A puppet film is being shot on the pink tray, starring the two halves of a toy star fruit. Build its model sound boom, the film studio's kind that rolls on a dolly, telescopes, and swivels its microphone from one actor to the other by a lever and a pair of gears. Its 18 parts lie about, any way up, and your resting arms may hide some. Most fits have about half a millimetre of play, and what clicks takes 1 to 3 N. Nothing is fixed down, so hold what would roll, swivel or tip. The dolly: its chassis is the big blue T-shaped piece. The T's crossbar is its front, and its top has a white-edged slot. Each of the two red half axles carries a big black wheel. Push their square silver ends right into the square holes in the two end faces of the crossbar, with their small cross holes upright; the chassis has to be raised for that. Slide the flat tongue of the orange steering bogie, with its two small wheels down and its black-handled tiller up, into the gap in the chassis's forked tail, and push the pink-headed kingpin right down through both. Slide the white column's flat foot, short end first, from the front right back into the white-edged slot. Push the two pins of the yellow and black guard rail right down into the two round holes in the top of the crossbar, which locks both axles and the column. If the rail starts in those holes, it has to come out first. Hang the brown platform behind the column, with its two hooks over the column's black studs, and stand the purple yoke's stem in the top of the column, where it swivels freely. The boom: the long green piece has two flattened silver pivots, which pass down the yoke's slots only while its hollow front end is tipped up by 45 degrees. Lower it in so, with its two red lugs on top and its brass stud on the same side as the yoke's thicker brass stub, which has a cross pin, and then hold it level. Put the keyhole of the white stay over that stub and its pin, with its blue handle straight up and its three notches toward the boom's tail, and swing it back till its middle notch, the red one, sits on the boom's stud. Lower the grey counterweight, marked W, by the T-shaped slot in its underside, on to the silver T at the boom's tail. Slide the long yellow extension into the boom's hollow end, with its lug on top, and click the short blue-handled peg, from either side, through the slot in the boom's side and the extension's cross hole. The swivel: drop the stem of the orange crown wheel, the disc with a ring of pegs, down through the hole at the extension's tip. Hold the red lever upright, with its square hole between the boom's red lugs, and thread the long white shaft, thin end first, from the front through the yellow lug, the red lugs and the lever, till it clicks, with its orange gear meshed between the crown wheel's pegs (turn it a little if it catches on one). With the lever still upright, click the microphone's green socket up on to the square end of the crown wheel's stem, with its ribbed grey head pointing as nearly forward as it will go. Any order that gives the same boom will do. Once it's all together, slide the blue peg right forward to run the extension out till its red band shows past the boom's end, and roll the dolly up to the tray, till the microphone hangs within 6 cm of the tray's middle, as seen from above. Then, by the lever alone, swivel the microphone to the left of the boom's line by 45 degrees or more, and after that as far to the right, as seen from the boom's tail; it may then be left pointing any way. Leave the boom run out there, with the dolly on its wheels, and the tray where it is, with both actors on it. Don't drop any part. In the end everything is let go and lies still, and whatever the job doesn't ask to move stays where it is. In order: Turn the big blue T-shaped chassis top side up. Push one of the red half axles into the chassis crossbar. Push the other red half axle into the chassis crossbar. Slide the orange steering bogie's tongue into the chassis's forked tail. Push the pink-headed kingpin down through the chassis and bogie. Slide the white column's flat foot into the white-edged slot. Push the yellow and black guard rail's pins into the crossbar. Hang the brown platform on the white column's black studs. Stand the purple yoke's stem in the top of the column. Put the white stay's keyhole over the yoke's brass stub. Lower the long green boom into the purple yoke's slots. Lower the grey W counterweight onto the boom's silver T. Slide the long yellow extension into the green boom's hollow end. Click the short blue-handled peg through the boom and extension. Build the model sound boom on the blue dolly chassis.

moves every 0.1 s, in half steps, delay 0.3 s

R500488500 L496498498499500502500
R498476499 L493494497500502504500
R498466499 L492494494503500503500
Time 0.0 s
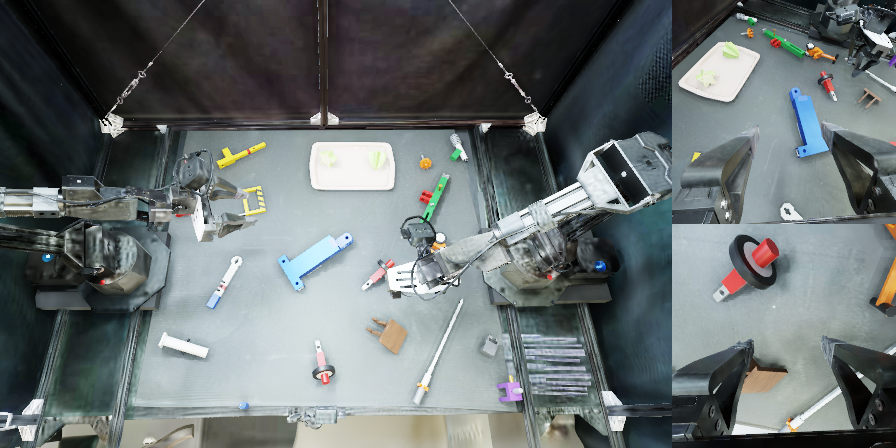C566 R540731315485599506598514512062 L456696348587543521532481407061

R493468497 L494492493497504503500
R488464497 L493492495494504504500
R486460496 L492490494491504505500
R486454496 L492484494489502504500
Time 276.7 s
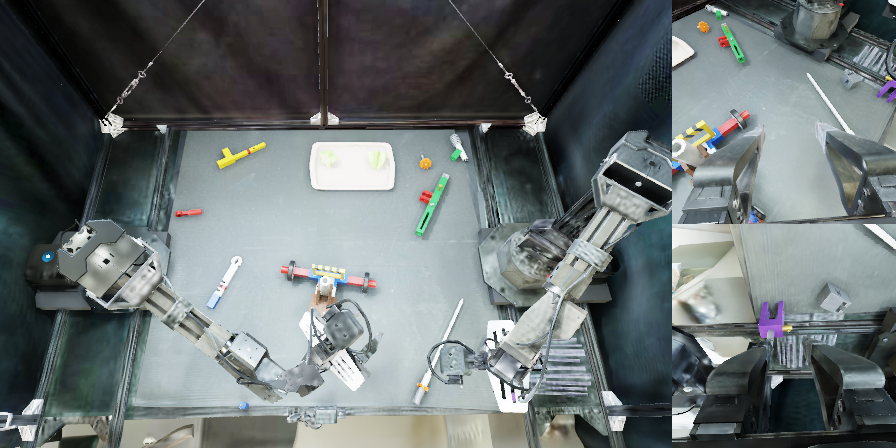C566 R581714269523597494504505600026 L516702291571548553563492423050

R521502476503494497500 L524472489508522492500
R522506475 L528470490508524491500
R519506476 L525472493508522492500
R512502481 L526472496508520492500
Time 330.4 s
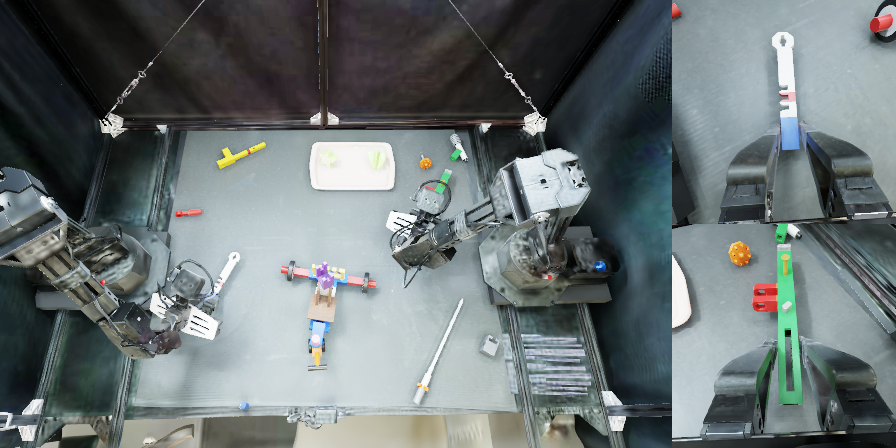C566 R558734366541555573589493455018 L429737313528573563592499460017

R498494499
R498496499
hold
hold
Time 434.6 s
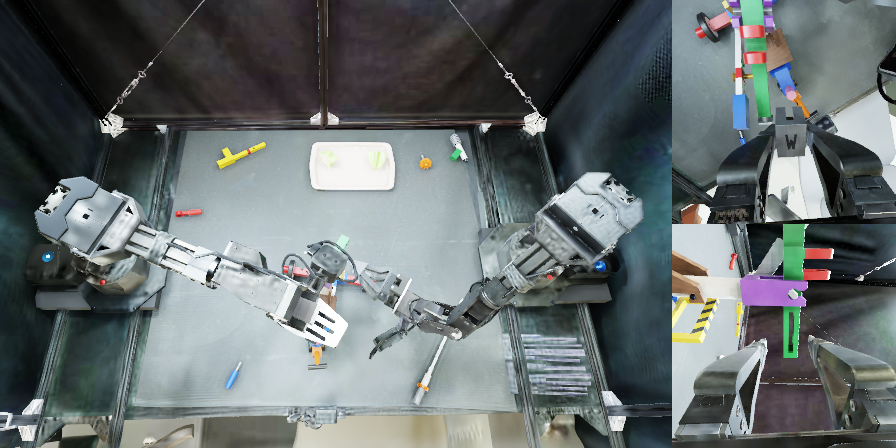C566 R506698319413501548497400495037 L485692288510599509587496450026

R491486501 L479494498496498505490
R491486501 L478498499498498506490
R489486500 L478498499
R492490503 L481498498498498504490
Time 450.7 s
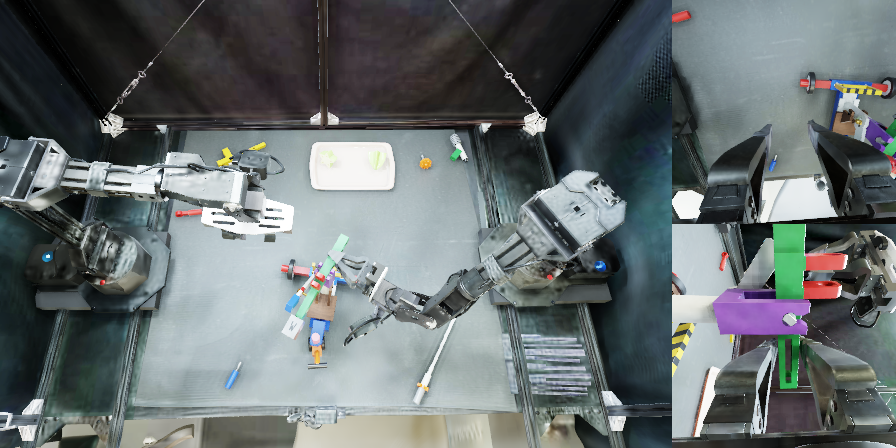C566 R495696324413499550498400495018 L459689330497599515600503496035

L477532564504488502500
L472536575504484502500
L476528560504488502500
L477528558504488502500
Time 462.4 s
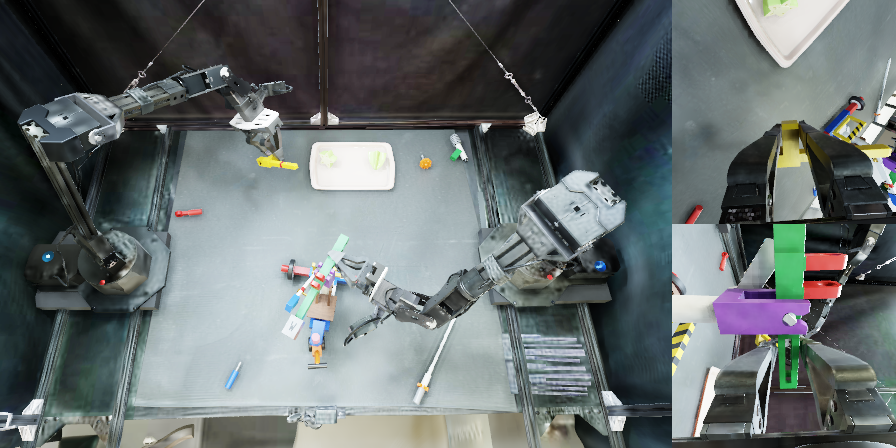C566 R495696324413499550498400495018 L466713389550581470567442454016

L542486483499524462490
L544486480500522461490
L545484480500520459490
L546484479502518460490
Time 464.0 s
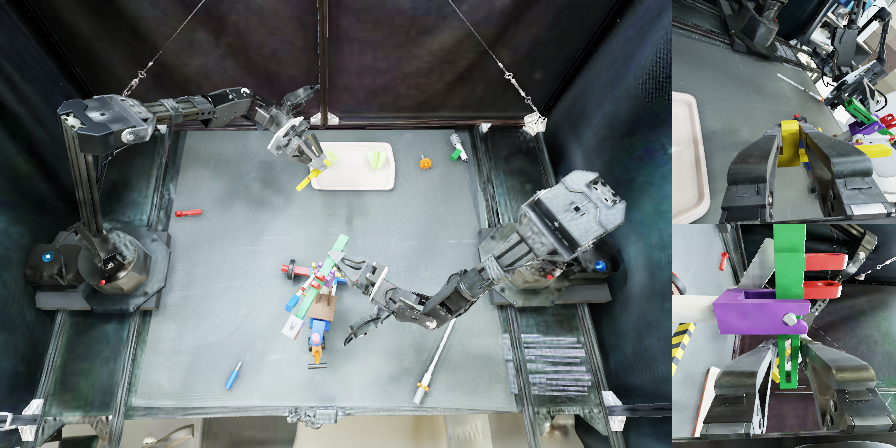C566 R495696324413499550498400495018 L495698375581523446467442425016

L541488476507498457490
L541490476509496458490
L542490479509494460490
L542486479510492461490
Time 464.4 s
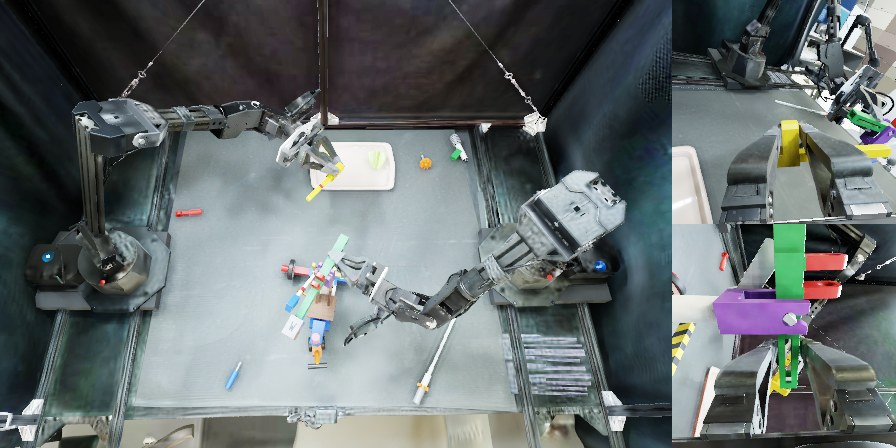C566 R495696324413499550498400495018 L503694370584506446452461422016

L542484479511490459490
L541482481511488459490
L541486481510486461490
L528492490505490474490
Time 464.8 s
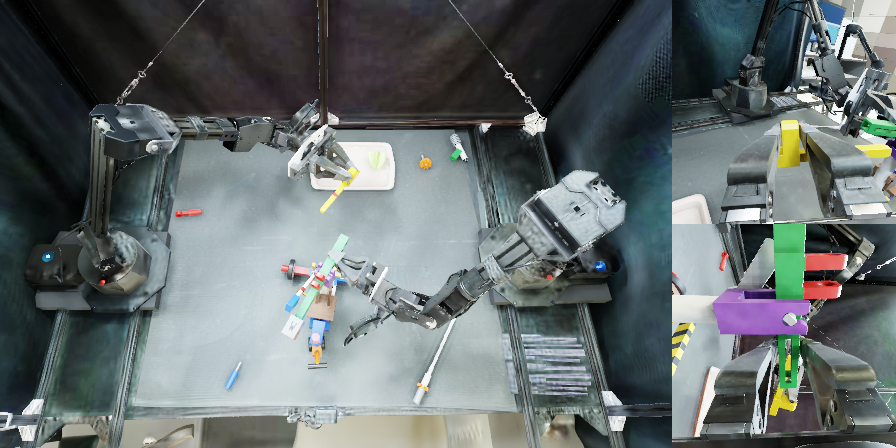C566 R495696324413499550498400495018 L510691366584490447446483417016

L522494490501492483490
L520494493500494489490
L520494493499494491490
L517498490499496493490
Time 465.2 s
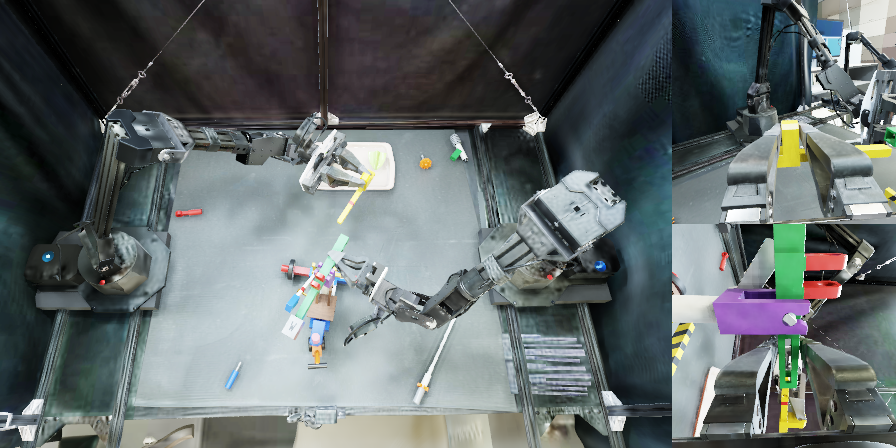C566 R495696324413499550498400495018 L516688361584477450449501414016

L510504491497496497490
L504506491
L499508491
L497508488
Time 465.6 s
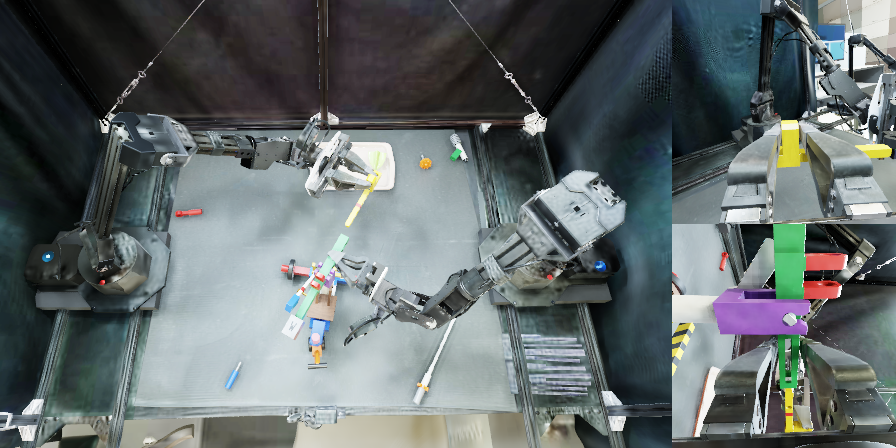C566 R495696324413499550498400495018 L519686359583474451451506413016

L496506489
L496500494
L496496498
L497498503
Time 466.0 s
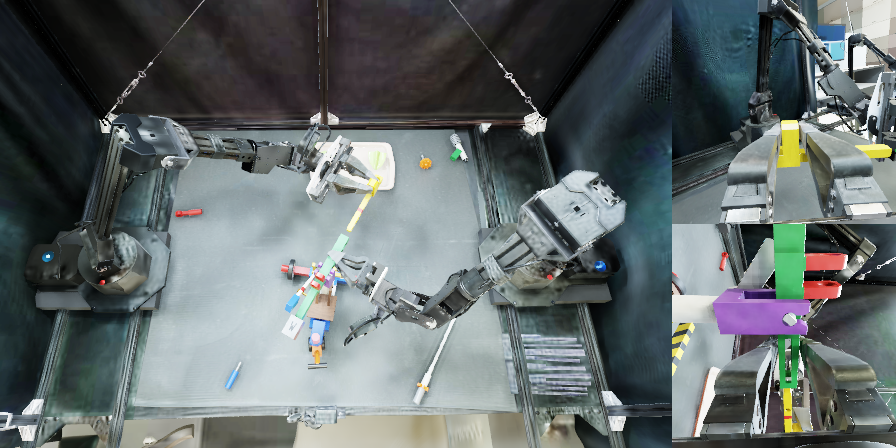C566 R495696324413499550498400495018 L520687357583474452451506413016

L497496503
L496492505
L497496503
L497496503
L497498503
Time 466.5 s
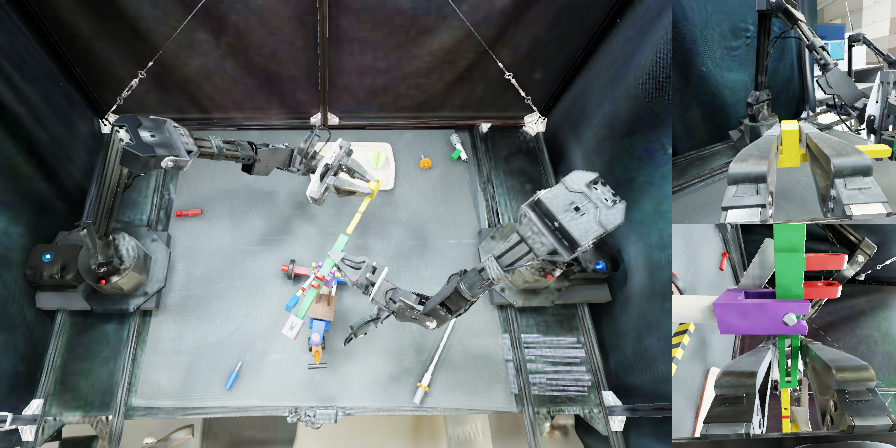C566 R495696324413499550498400495018 L520688356584474452451505413016

L498496499
hold
hold
hold
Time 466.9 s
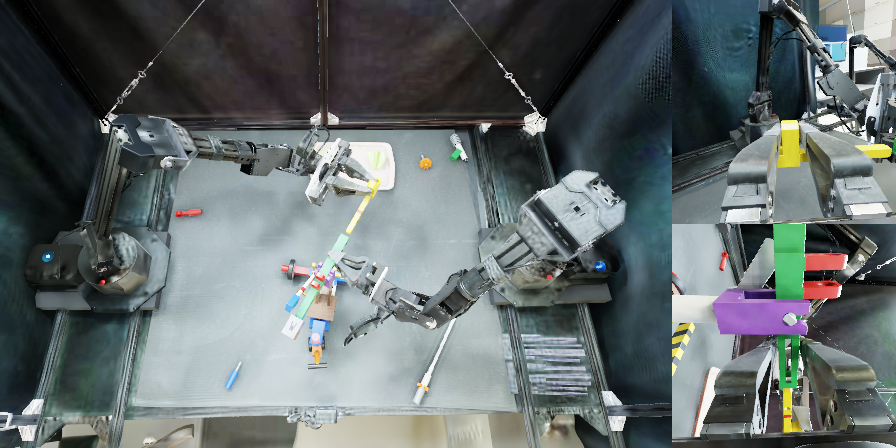C566 R495696324413499550498400495018 L519687356584473453452505412016

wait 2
L497500501
L498502499
L497500497
L497502497
L498502495
L498502495
L499500493
L498502495
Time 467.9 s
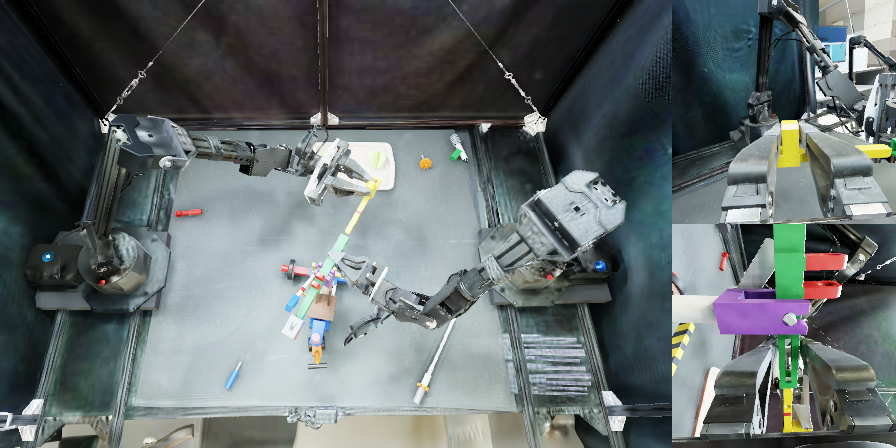C566 R495696324413499550498400495018 L519687356584473453452505412016

L499500493
L499500493
L499500493
L496502489
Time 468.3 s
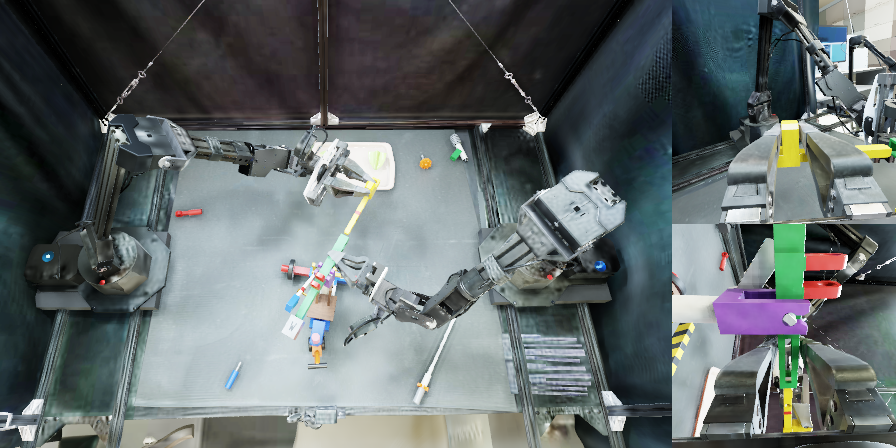C566 R495696324413499550498400495018 L518687356584473453452505412016

L496502485
L497502488
L499500491
L500502496
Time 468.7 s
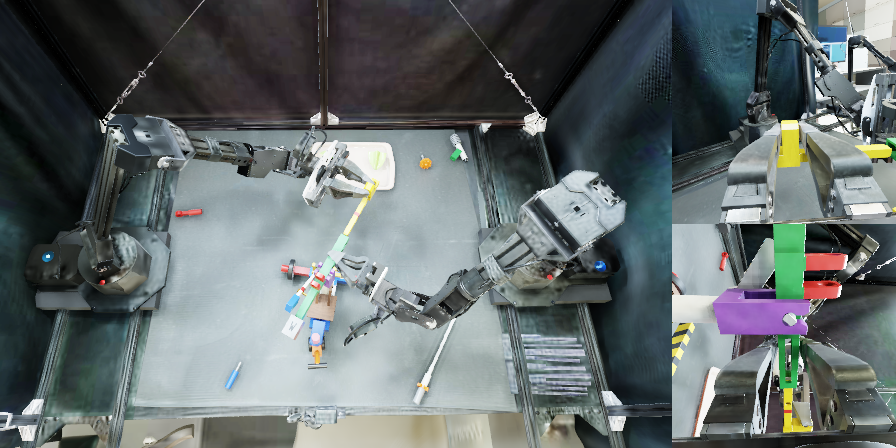C566 R495696324413499550498400495018 L518687355584473453453505412016

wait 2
L493502482
L483504469
L479506454
L475506448
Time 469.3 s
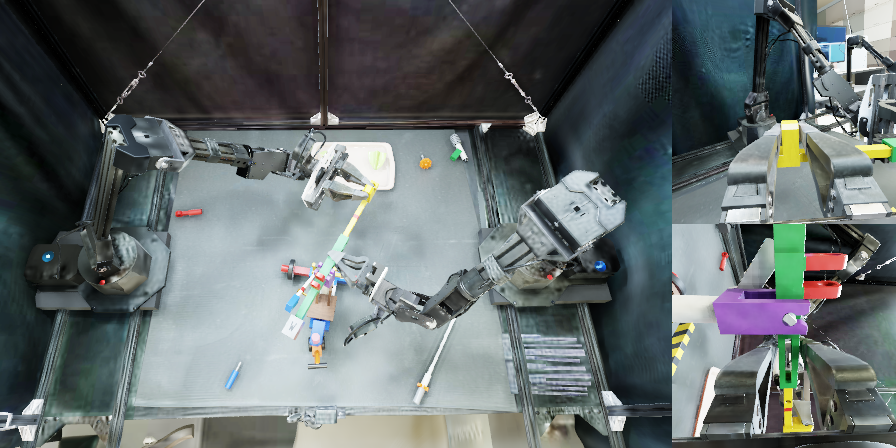C566 R495696324413499550498400495018 L517687354584473453453505412016

L476506450
L477508453
L477508457
L481508463
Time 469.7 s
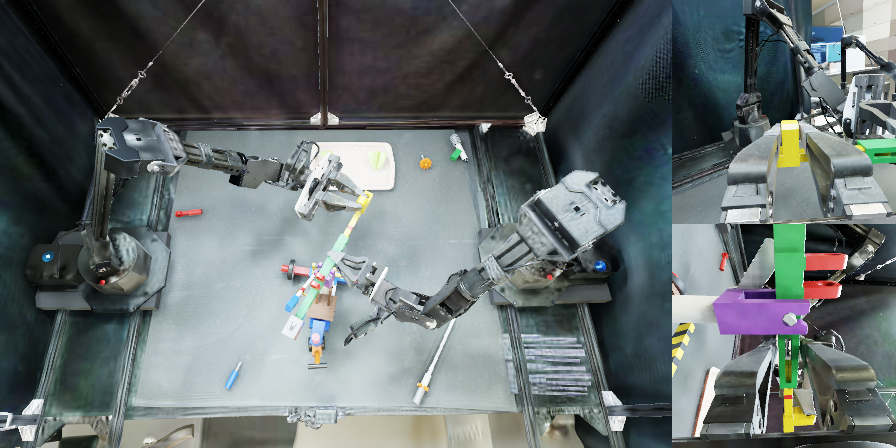C566 R495696324413499550498400495018 L514688347584473453452505412016

L485506469
L489506480
L491506481
L491506485501502503490
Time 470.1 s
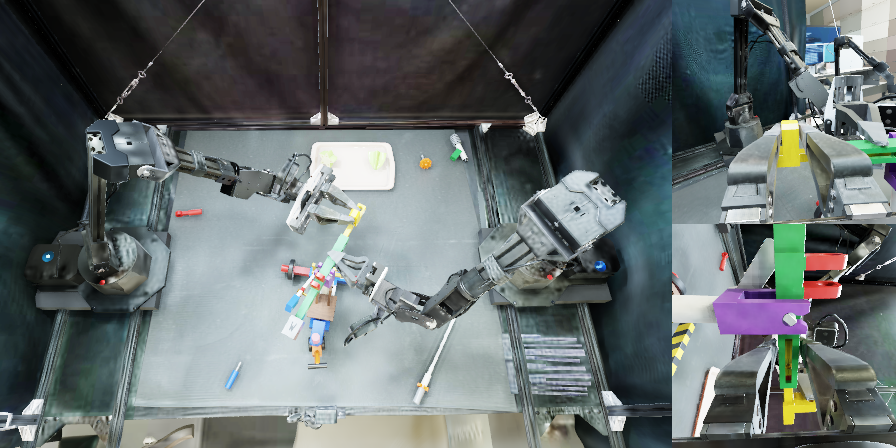C566 R495696324413499550498400495018 L510688340584473453452505412016

L491506481
L491506481
L490506478
L492506479
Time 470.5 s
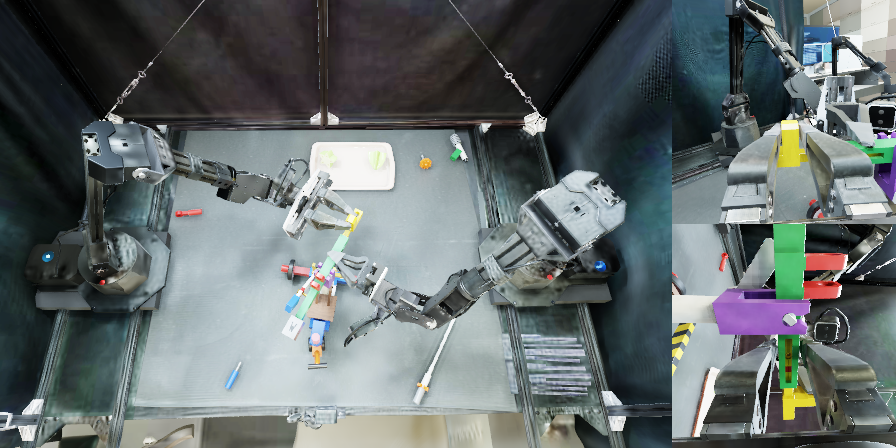C566 R495696324413499549498400494018 L509688337584473453452506412016

L493508486
L496506489
L498506495
L498506495
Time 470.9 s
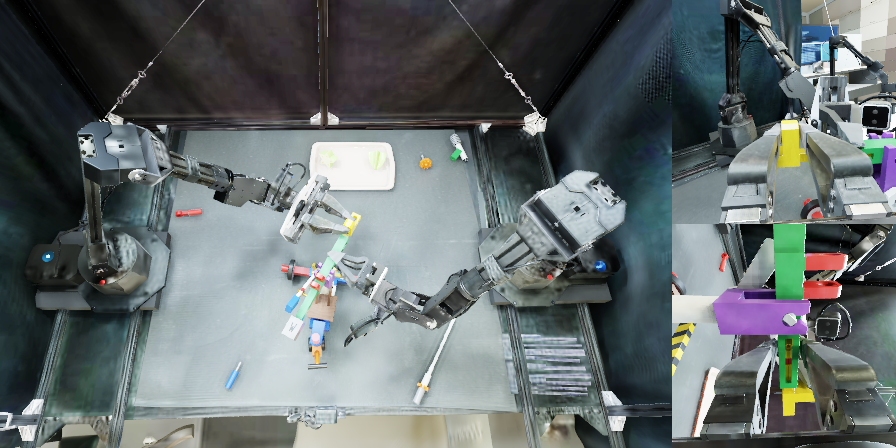C566 R495696324413499549498400494018 L507688335584473453452506412016

L498506495
L498506495
L498504495
L498504495
L500504496
hold
hold
L501504498
L501504498
L499504497
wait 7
L500502500500500500519
L500502500500500500519
L501502503500498500516
L503500508
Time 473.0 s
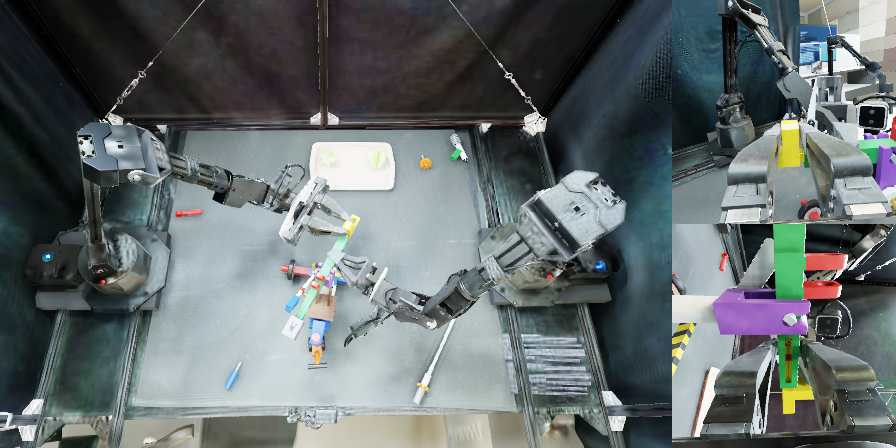C566 R495696324413499550498400495018 L507688334584473452452506413016

L504500511
L504500511
L503500508
L482506516
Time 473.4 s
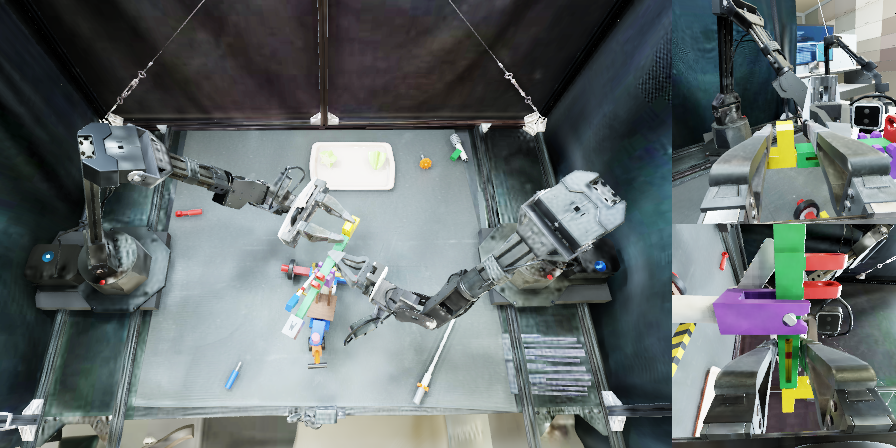C566 R496696324413499550498400495018 L506689332583474451450506413034

L459514528
L450518526
L450514520
L451514496508504501500
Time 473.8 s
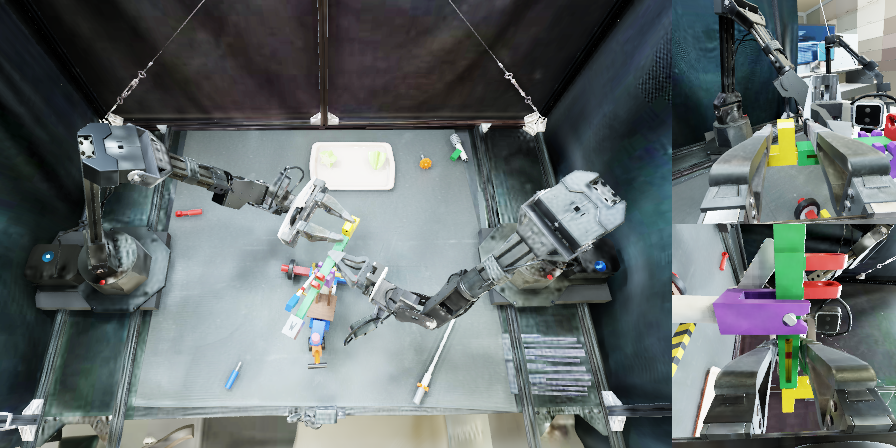C566 R495696324413499550498400495018 L506689333583474451451506413034

L453516482515506505500
L454514469527510507500
L456518461535514511500
L456520455540516513500
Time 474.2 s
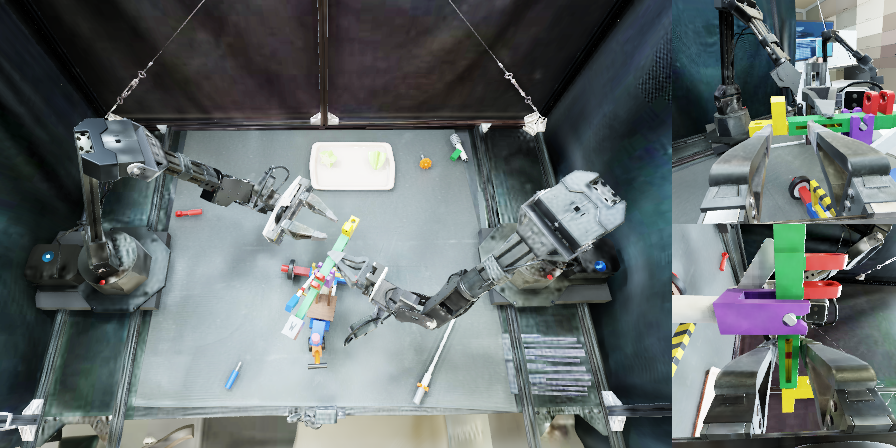C566 R495696324413499550498400495018 L497694335583476450450507413034

L458520456542516514500
L459522454542516514500
L459524448544516515500
L460526446544518515500
